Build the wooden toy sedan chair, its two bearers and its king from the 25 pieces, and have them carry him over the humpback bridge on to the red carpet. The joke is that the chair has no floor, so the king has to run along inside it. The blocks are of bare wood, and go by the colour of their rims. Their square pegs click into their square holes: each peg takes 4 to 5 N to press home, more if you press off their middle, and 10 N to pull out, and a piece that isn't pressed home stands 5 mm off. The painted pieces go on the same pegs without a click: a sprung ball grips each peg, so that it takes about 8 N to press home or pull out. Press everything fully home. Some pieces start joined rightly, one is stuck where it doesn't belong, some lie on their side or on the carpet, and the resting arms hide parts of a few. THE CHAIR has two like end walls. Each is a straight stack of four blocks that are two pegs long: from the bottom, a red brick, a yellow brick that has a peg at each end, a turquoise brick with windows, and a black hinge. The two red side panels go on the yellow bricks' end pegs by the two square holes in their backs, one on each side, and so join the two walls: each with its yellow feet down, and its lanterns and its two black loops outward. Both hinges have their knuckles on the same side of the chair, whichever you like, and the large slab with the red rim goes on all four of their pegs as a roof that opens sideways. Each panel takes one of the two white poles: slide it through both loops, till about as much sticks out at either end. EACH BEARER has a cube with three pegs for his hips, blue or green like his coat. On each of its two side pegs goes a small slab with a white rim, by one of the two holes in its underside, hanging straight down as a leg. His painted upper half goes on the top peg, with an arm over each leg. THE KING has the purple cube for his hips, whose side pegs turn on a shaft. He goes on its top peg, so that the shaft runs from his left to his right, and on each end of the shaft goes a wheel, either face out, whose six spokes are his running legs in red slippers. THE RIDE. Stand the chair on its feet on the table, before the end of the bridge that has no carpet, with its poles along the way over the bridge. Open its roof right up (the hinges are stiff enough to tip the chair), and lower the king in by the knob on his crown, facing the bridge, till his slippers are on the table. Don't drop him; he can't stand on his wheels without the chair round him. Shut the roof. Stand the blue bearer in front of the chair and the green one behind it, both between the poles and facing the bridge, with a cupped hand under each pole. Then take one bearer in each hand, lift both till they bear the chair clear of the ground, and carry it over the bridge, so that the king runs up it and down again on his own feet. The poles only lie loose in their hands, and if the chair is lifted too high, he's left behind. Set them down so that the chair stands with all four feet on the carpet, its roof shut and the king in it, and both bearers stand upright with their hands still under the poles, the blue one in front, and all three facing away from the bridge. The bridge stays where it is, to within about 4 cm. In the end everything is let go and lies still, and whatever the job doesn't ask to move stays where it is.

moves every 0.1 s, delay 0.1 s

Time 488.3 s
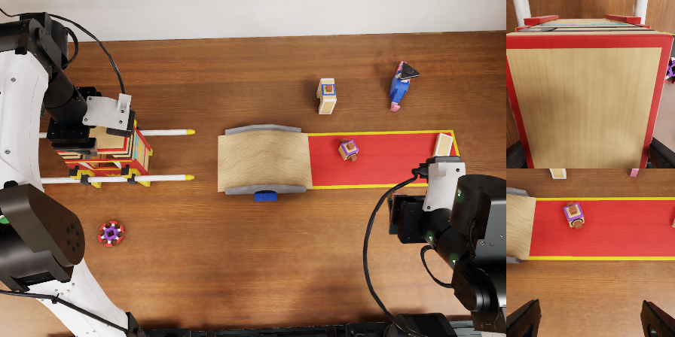C568 R567649299496575566600502504065 L424656328500600496503496400063

L498509499
L498510498
L498509498
L498507498
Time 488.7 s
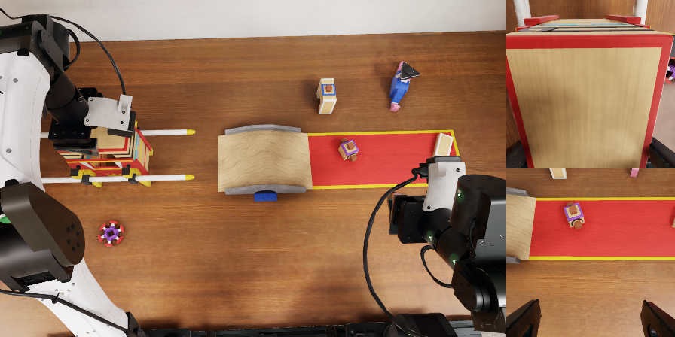C568 R567649299496575566600502504065 L424657329500600497503497400063

L498507497
L498506497
L498506497
L498506497
L498506497
L498506497
L498506497
L498506497
L498506497
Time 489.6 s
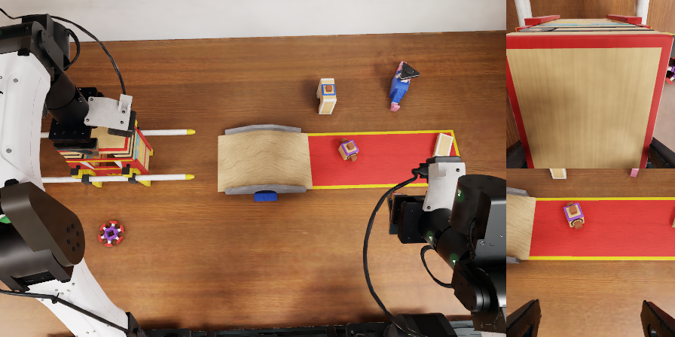C568 R567649299496575566600502504065 L424657329499600497503497400063

L499505496497499500490
L499505495497499500490
L499504496
L499504496
L499504496
L499504496
L499504496
L499504496
L500504497
L500504497
L499504497
L500504497
L500503498
L501502498499500500490
L501502498499500500528
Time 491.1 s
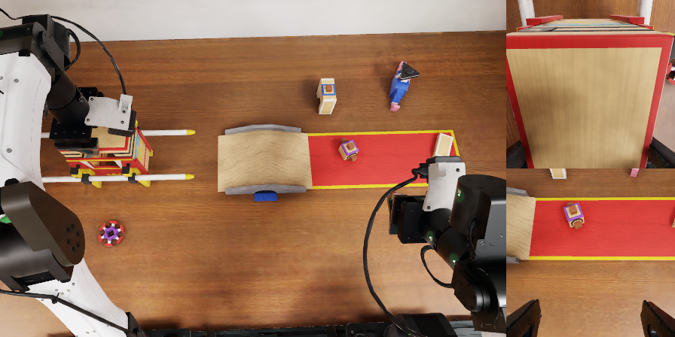C568 R567649299496575566600502504065 L424657329499600498503498400063

L501502498499500500528
L501502499499500500523
L501497503
L502496503
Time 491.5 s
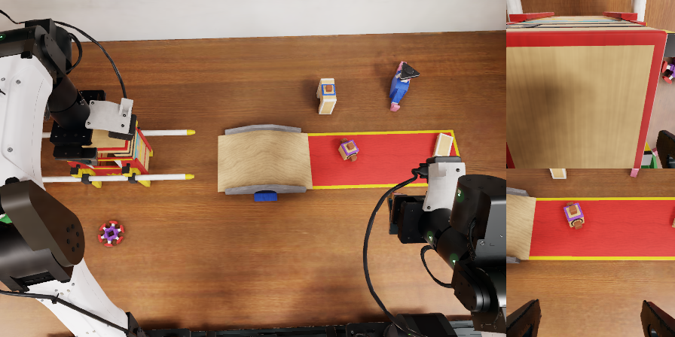C568 R567649299496575566600502504065 L423659328498600495503495400089

L502496504
L502496504
L502496504
L502496504
L502496504
L502496504
L502496504
L502497504
L502497504
L502497504
L502496504
L502497504
L502497504
L502497504
R511501505493505500516 L504483503508496500500
R522502509487510500516 L506469502515492502500
R538505517478516501508 L513458492521480501500
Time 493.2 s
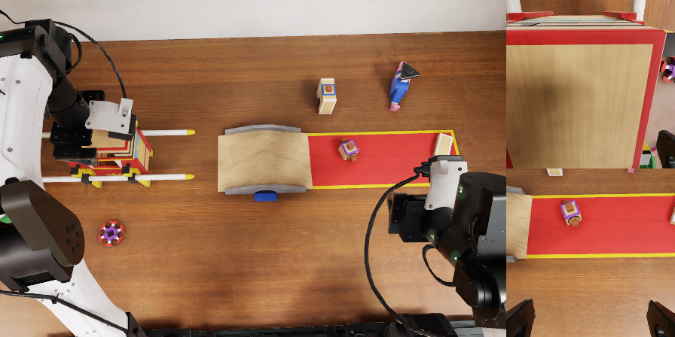C568 R569649300499578563600502500076 L423658328498600496505496400089

R549508519473519502500 L519450482524470500500
R558513520472521504500 L523456473523462496500
R563519517471521506500 L526467471522458492500
R565525510473520509500 L526480469521456488500
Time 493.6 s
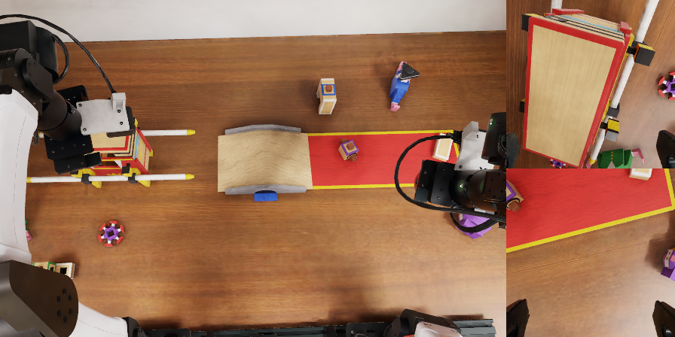C568 R586655305507595531597501475080 L426645322494598519532520407089

R566532506473520510500 L525487468520456485500
R561538497476518512500 L524493467520456481500
R557540493478517512500 L522497468521457479500
R546538488482513512500 L521504468520458476500
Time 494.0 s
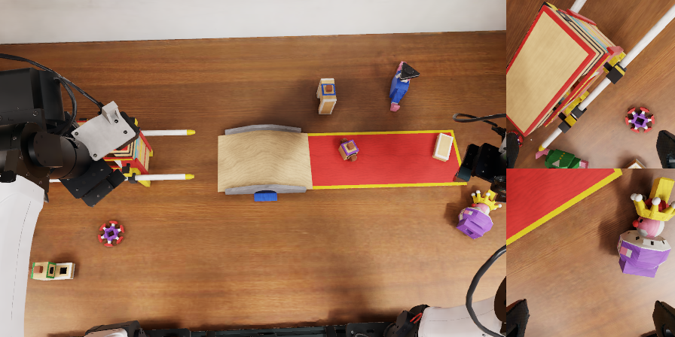C568 R609666306498600498587501450080 L432642310493592538569532435089

R537535488486511510500 L521509469520460474500
R523529489490506508500 L519513473518463473500
R514524490493504506500 L518516476517466473500
R505516493496501504500 L515515482514471475500
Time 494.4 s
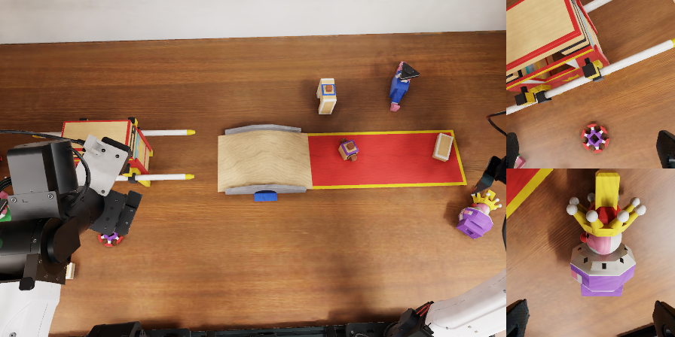C568 R621677302486598483579501438080 L437645299494584555594524474089

R501511496 L512514486511476477500
R500507498 L509510492509482482500
R499507498 L508508494507487486500
R499507498 L507504498505493491500
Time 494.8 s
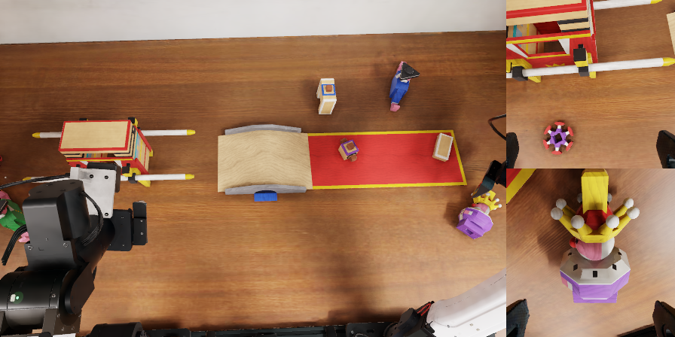C568 R622679301484597482578501437080 L439650294495578562600507500089

R499507497 L505501500503496494500
R498507497 L505499502503499497500
R498507497 L505499502503500498500
R498507497 L505499502
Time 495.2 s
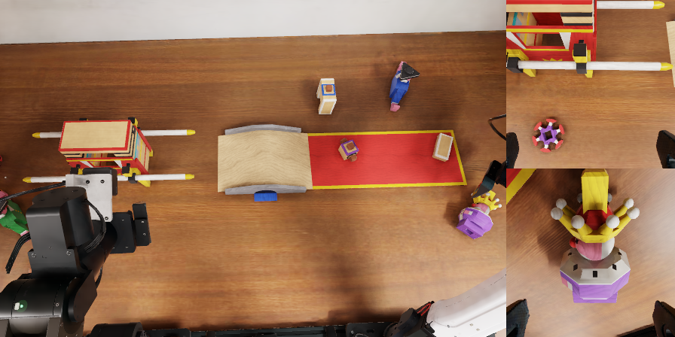C568 R622679301484597482578501437080 L439651293495577563600501506089

R498507497 L504498502
R499507497 L504498502
R498506497 L504498502
R498505497 L504498502
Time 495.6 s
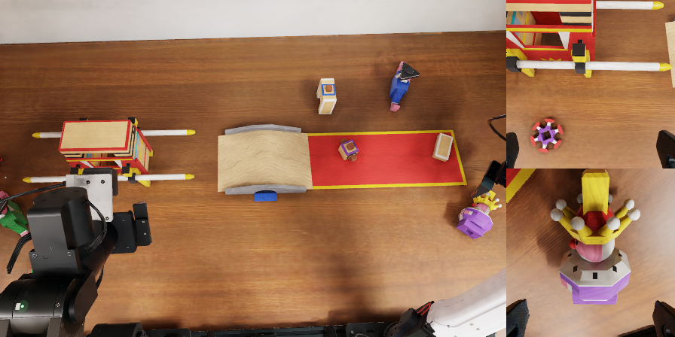C568 R622680301484597481578501438080 L440651293496577564600501506089

R498504497 L503498502
R498504497 L503498502
R498503498 L503498502
R498504497 L503498502
R498503498 L503498502
R498503497 L503498502
R498503497 L503499501
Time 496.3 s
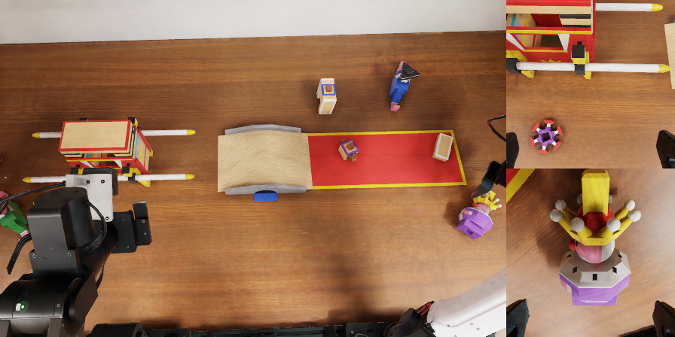C568 R622680301484597481578501438080 L440651293496576564600501506089

R498503497 L502500500
R498503497
R498503497
R498503497
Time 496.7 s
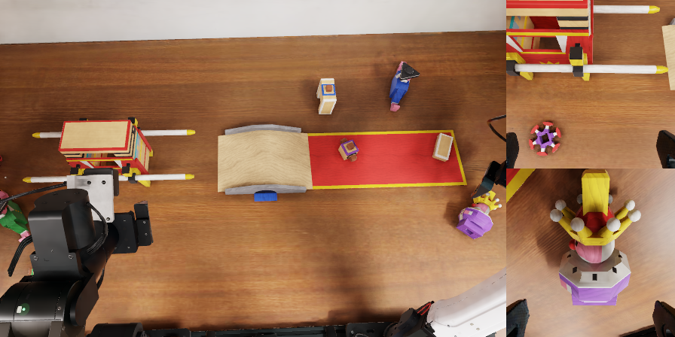C568 R622680301484597481578501438080 L440651293496576565600500505089

R499503498
hold
hold
hold
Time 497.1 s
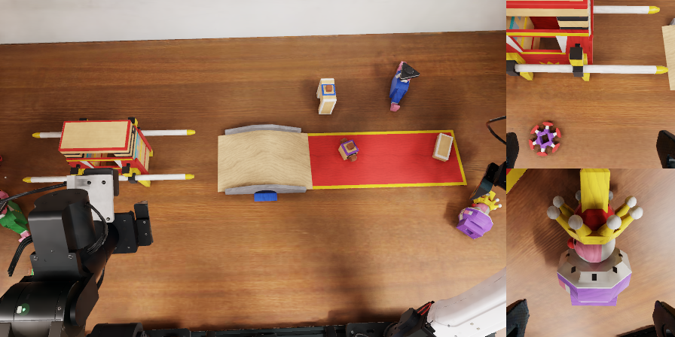C568 R622681300483597480578501438080 L440651293496576565600500505089

hold
R498510497
R497518495
R496516494
R497513494498500501500
R498512496
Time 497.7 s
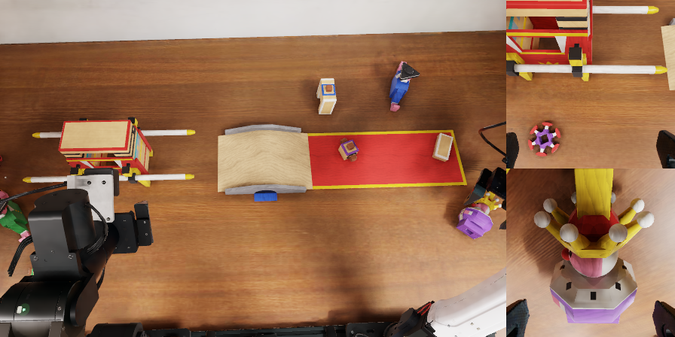C568 R621686299483597480578501438080 L440651293496576565600500505089

R498513496
R498511496
R499508497
R499507498
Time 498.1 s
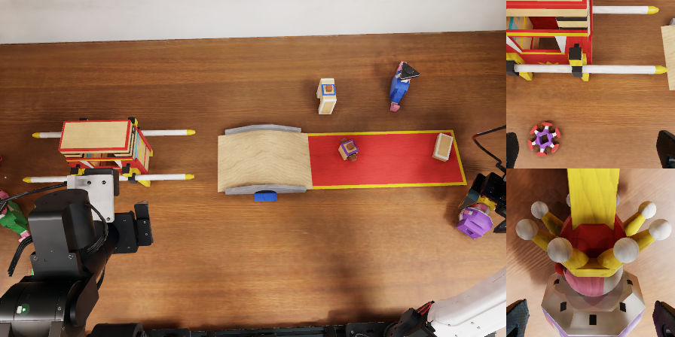C568 R620691298482596480578501438080 L440651293496576565600500505089

R499508498
R499507498
R499506497
R499505498
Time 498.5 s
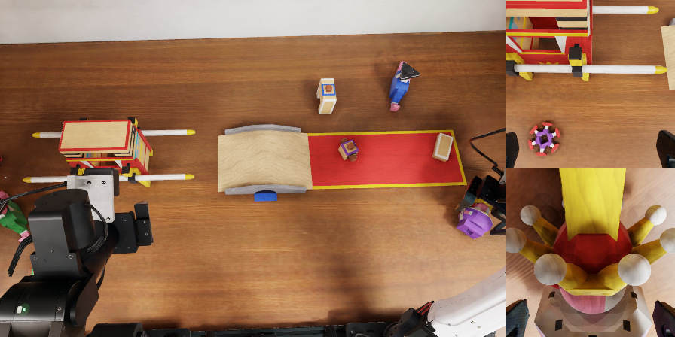C568 R620693297482596480578501438080 L440651294496576565600500505089

R500503498
hold
hold
hold
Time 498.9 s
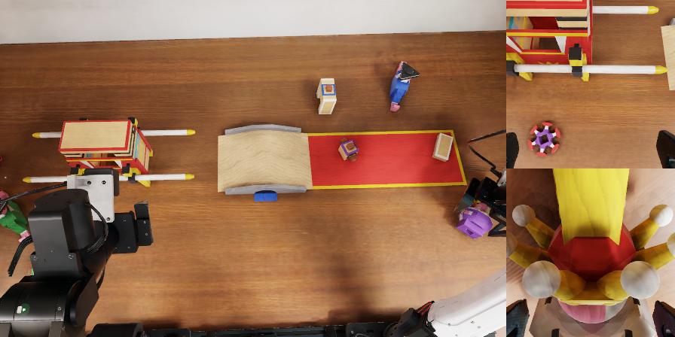C568 R620694297482596479578501438080 L440651294496576565600500505089

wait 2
R500500500500500499460
R500500500500500499460
R500499500500500500460
R500499500500500500460
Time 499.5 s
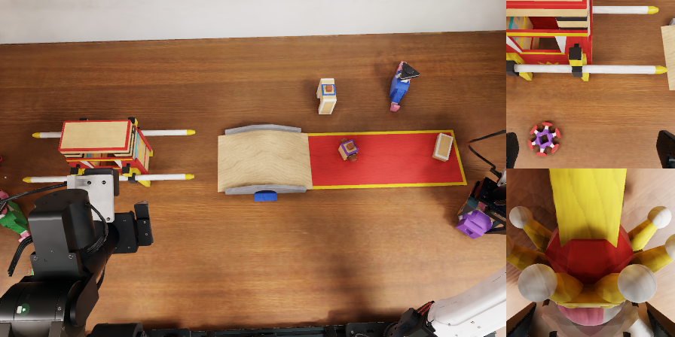C568 R620694297482596480578501438060 L440651294496576565600500505089

R500499500500500500460
R500499500500500500460
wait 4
R501483501
R501467501
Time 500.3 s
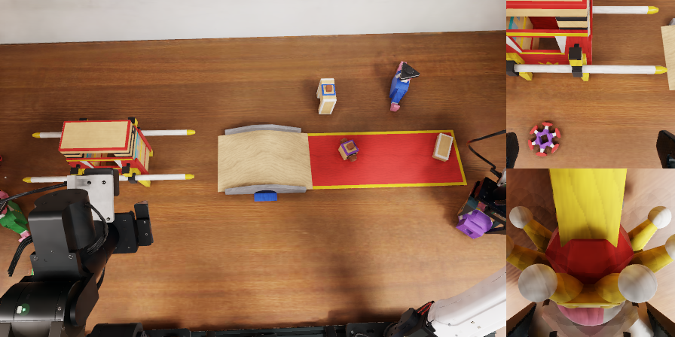C568 R619694297482596479578501438060 L440651294496576565600500505089

R507446505502500494490
R518431514507499487490
R532450522511500472490
R542477528514502461490
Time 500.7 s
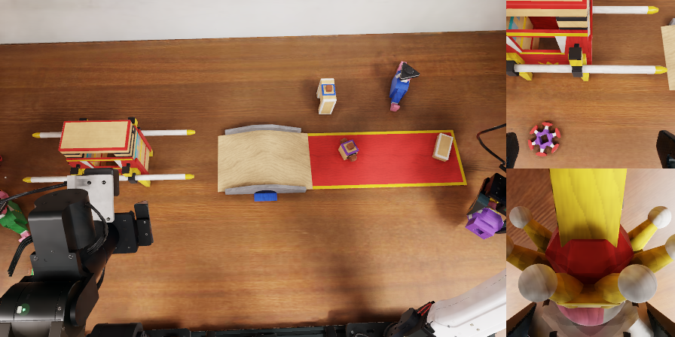C568 R621683296484596477579498438060 L440651294496576565600500505089

R541498523512505458490
R530505513508508461490
R526498509509511461490
R525489509513513461490
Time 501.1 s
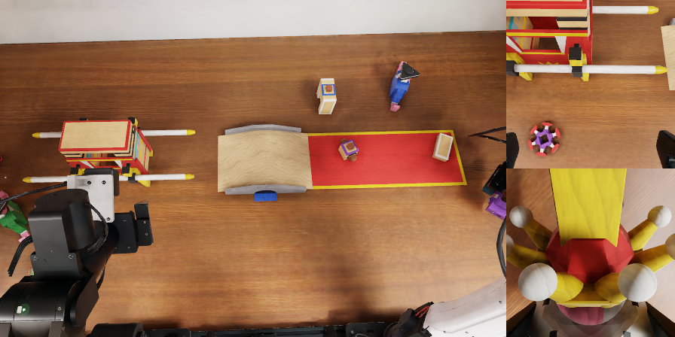C568 R634685305526597494572477434060 L440651294496576565600500505089

R522479505516515461490
R519475502518516463490
R512471496520518465490
R508468492522519466490
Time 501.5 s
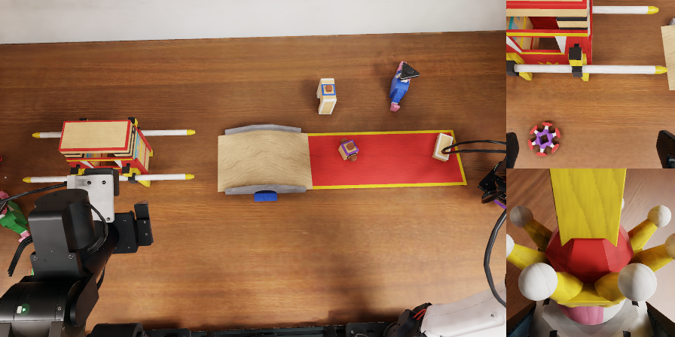C568 R641685308561579507552467421060 L440651294496576565600500505089

R502465486524520468490
R499464481526520469490
R494464474527520472490
R490467469527520474490
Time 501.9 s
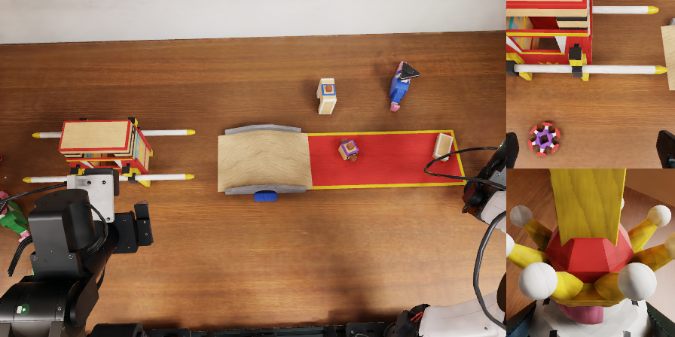C568 R642678305585551513528478406060 L440651294496576565600500505089

R489482472523517480490
R490496476519515485490
R493515484510510492490
R495530490504506497490
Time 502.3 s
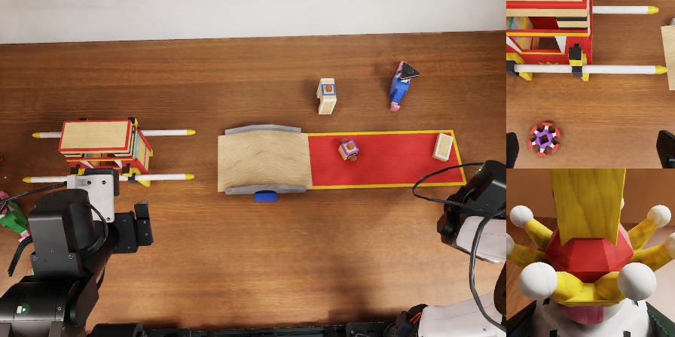C568 R640675298595529509510499401060 L440651294496576565600500505089

R496527496501503498490
R496519499
R496509500
R496504502
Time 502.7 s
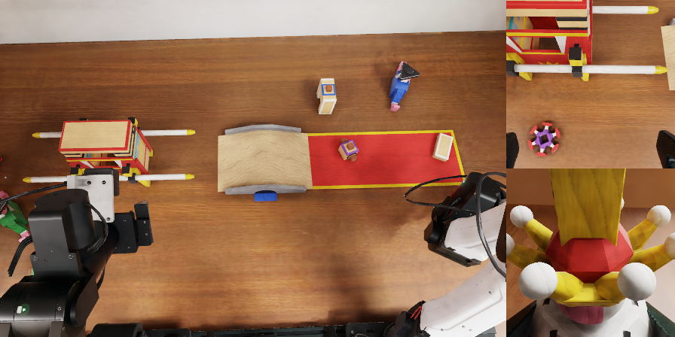C568 R639684295596528506507499400060 L440651294496576565600500505089

R497500502
R497498503503501499490
R497496503503501499490
R497496503503501499490
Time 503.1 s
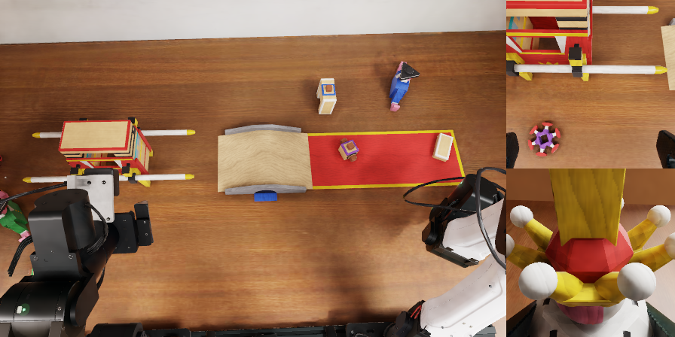C568 R639686295596528506507498400060 L440651294496576565600500505089

R497495503503501499490
R497495504503500498490
R498494504503500498490
R498494504503500498490
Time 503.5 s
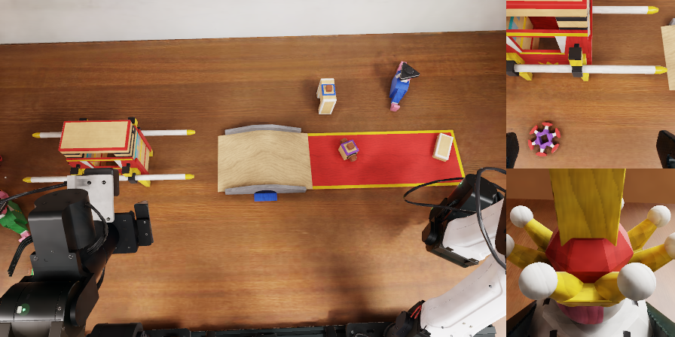C568 R639686295596528506506499400060 L440651294496576565600500505089

R497496503
R497496503
R497496503
R497496503
R497496503
R498496503
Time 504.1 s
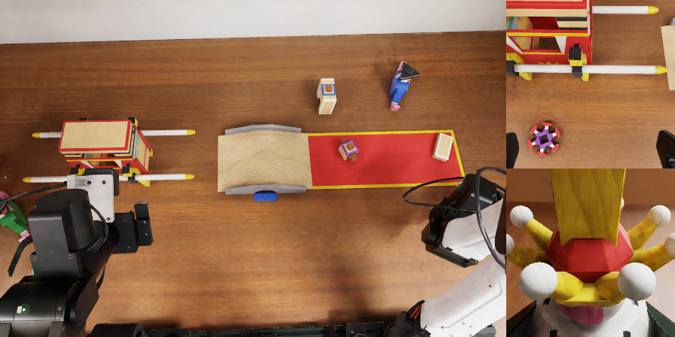C568 R639685295596527506507499400060 L440651294496576565600500505089

R499497502
R500497501
R500497501
R500498501
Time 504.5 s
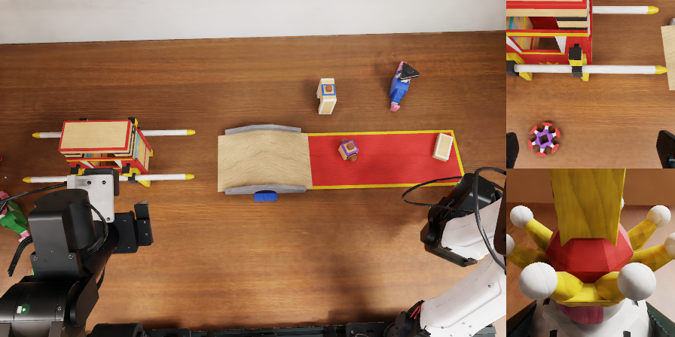C568 R638685295596527506507500400060 L440651294496576565600500505089

R500498501
R500498501
R500498501
R500498501
R500498501
R500498501
R500498501
R500503501
R501507501501500498490
R501512501
R500514499497500499490
R500511500497500500490
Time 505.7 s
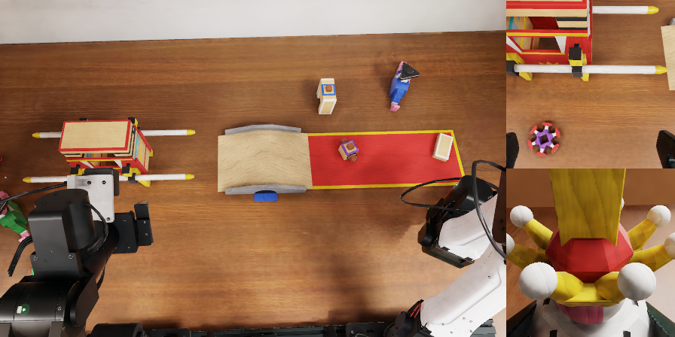C568 R639687296597524507506504400060 L440651294496576565600500505089

R501510501497500500490
R501509501
R501508502
R502507503
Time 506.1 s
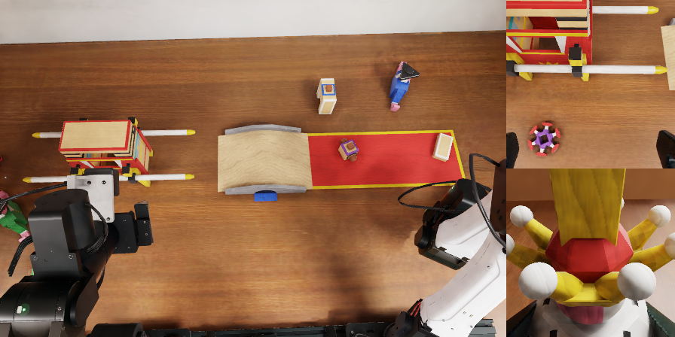C568 R638690295597525506506502400060 L440651294496576565600500505089

R502504504
R502502504
R502501505
R502501505
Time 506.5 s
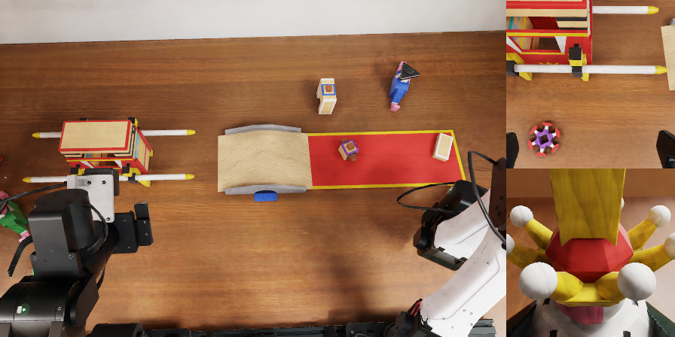C568 R638691295597525506505502400060 L440651294496576565600500505089

R502501505
R502501505
R502501505
R502501504
R501501503
R501501502
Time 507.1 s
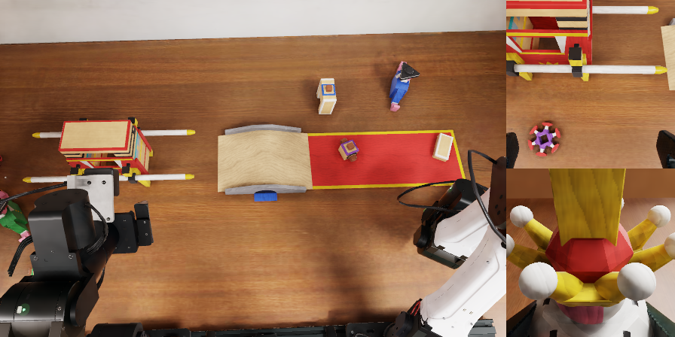C568 R639691295597524505505501400060 L440651294496576565600500505089

R501501502
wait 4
R500501501500499500534
R500501501500499500534
R500501501499499500527
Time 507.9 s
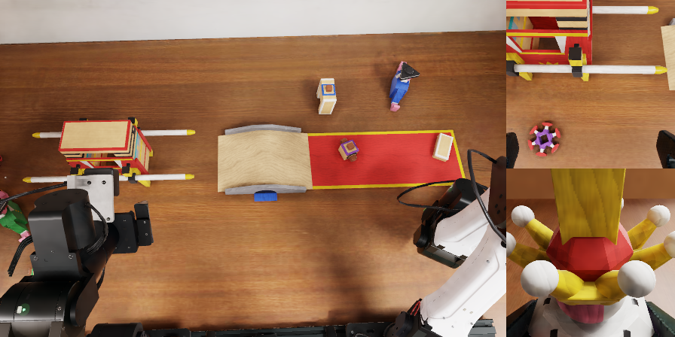C568 R639691296597524506505501400079 L440651294496576565600500505089

hold
hold
hold
hold
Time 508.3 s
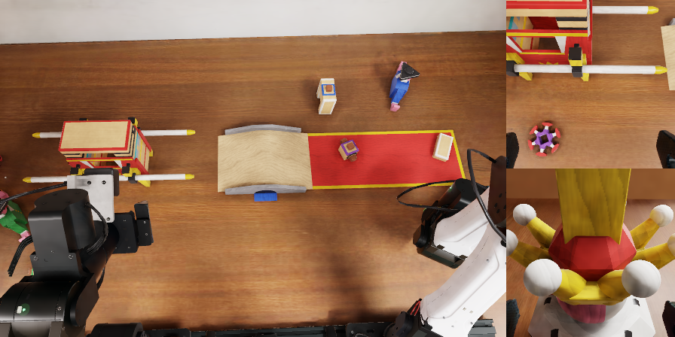C568 R639691296597524506506500400093 L440651294496576565600500505089

hold
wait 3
R495499499
R490498499
R483496498
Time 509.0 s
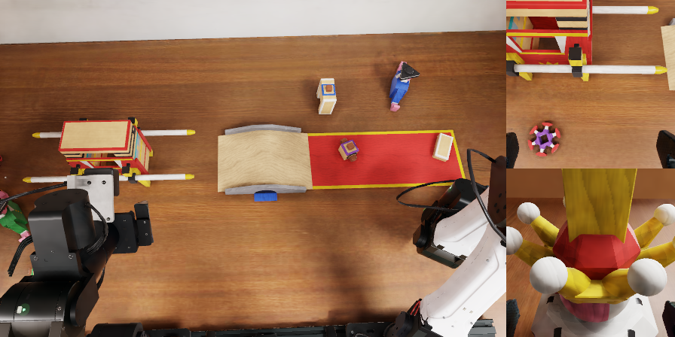C568 R638691296597524507507500400093 L440651294496576565600500505089

R478493494
R477488492503503499500
R477484492505505498500
R480485491505505498500
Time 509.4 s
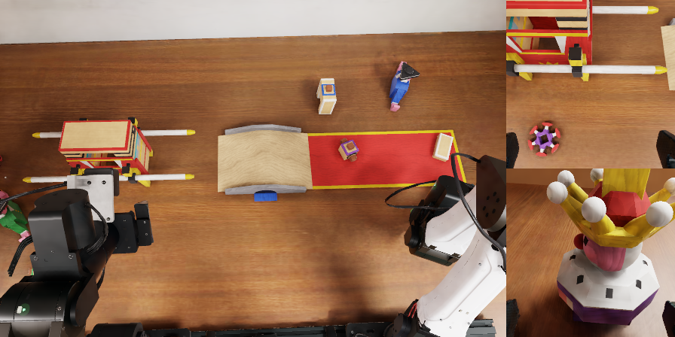C568 R631692297596527509511496401093 L440651294496576565600500505089

R482484490507505497500
R489486490507505497500
R495489490505505497500
R499491491504505497500
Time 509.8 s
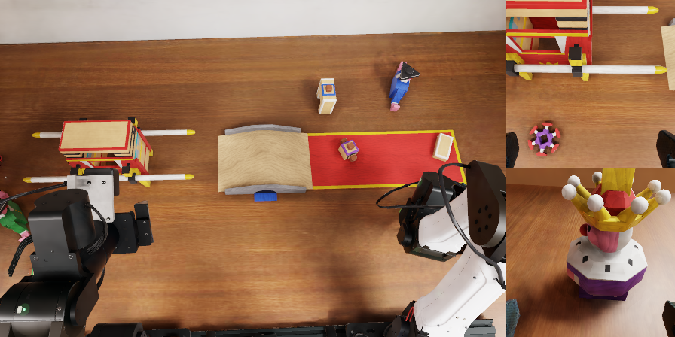C568 R626690297596526509510498400093 L440651294496576565600500505089

R499492492503504498500
R499492492502503498500
R499492494502503498500
R499492494502503498500
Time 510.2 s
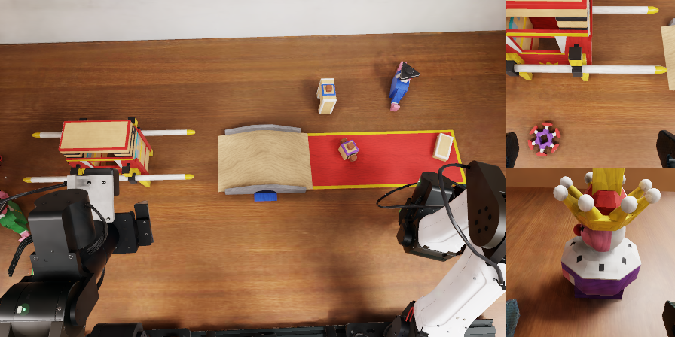C568 R626690296596526508508499400093 L440651294496576565600500505089

R499491494502502498500
R500491495503502498500
R500491495503502498500
R500492495502502498500
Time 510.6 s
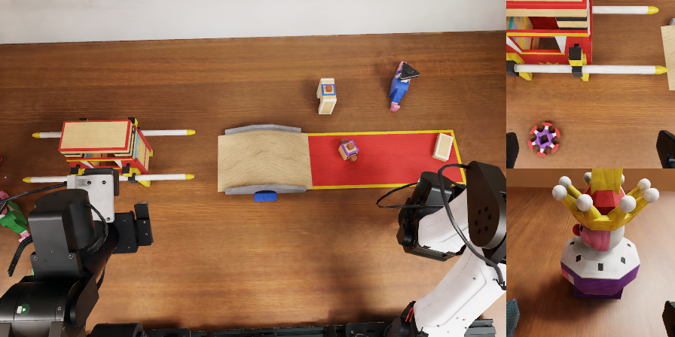C568 R626690296596526507508499400093 L440651294496576565600500505089

R500492494502502498500
R500492494502502498500
R499492494502502498500
R499493494501502498500
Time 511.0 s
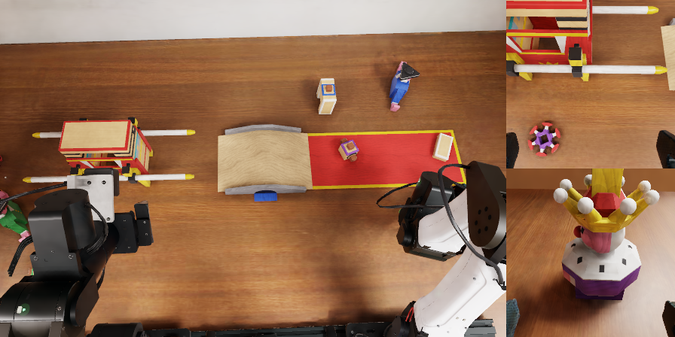C568 R626690297596526508508500400093 L440651294496576565600500505089

R500493494501502498500
R494492493501502498500
R488491493
R482486494502503499500
R480480496505504498500
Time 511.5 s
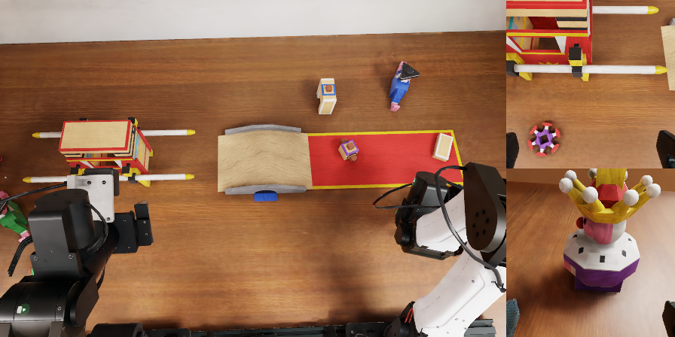C568 R623690296596528507510493401093 L440651294496576565600500505089

R485467503512505496500
R489458508516505495500
R495449509514505496500
R499444511512504498500
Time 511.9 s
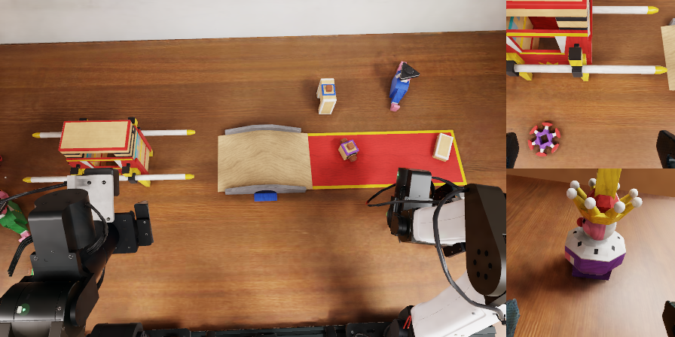C568 R617684295596529506509489401093 L440651294496576565600500505089

R507444514508504503500
R513448515503504508500
R521459514499504518460
R528468512496504526460
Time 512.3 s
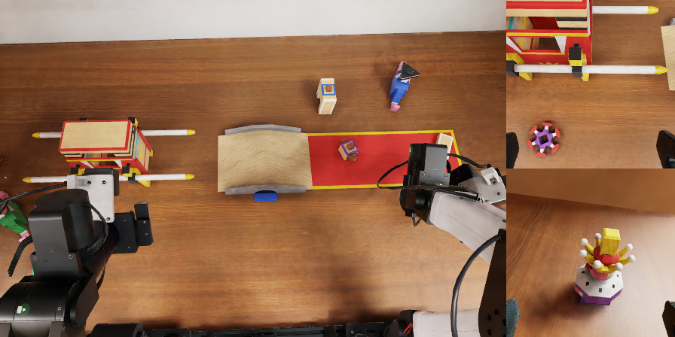C568 R619669299594535502507487401083 L440651294496576565600500505089

R529478509495503534466
R528484508495502539484
R523489504497501542492
R519495502499500544500
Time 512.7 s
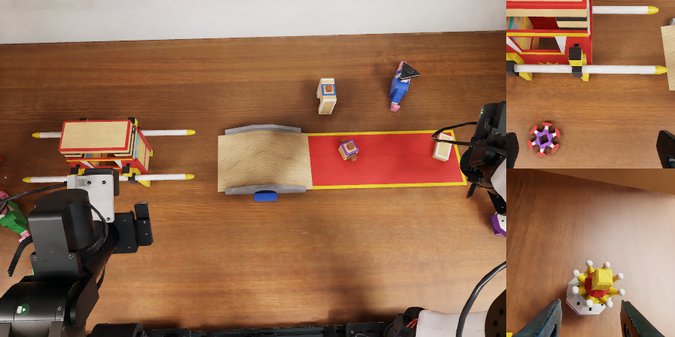C568 R630660300576564489504479402039 L440651294496576565600500505089

R512495499504500545500
R509492498509501545500
R505487498514502543500
R502484499518502541500
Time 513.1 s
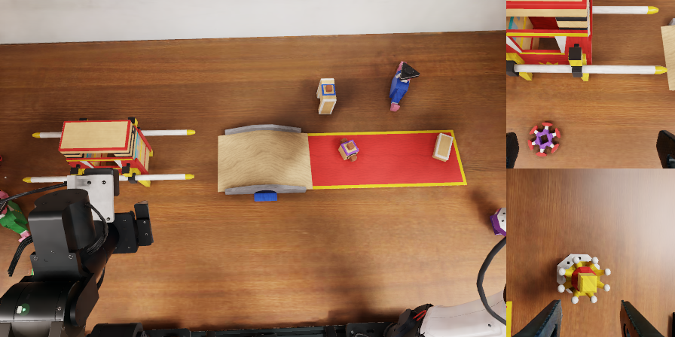C568 R636657297538591485507481402038 L440651294496576565600500505089

R499494502518501532500
R498504505517501524500
R494516505511499516500
R494520504506499509500
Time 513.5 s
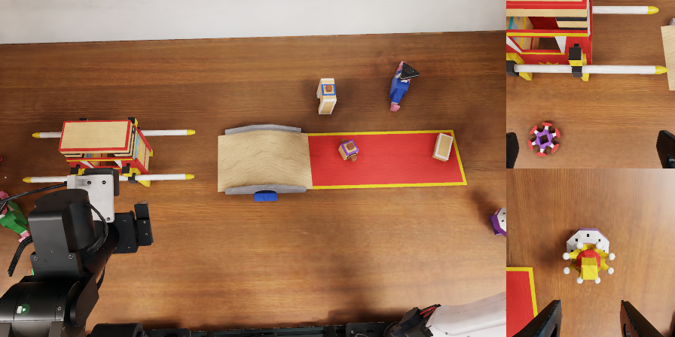C568 R638656296506600498506498400038 L440651294496576565600500505089

R494517501503499505500
R493515496500500505500
R495509495500500504500
R496506495
